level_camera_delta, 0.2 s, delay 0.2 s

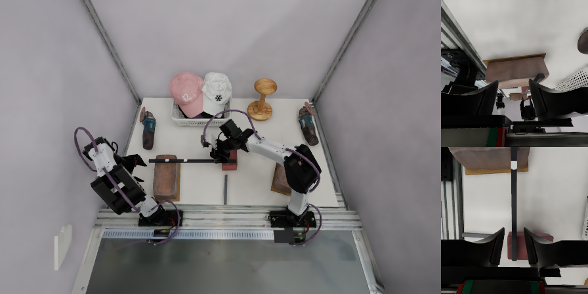R -33 851 447, -71 71 -1, -2 -1 100, 45. L -379 847 364, 19 98 4, -1 -4 100, 70. Camera 964, -1 86 51, 100 1 0

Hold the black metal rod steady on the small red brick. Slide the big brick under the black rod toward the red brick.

R500500500500500500499 L509498491496498495499
